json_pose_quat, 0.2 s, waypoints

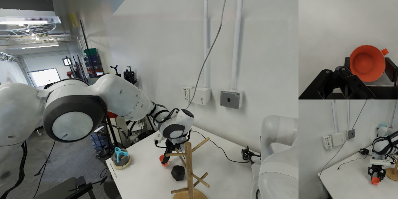R 633 46 59, -27 33 -91, 82 57 -3, 58. Camera 317 -420 641, 48 81 -32, 82 -55 -15
{"arm": {"position": [0.633, 0.046, 0.059], "rotation": [0.200, -0.455, -0.864, -0.086], "gripper": 0.058}}

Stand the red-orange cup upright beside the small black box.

{"arm": {"position": [0.646, 0.042, 0.049], "rotation": [0.215, -0.449, -0.860, -0.108], "gripper": 0.018}}
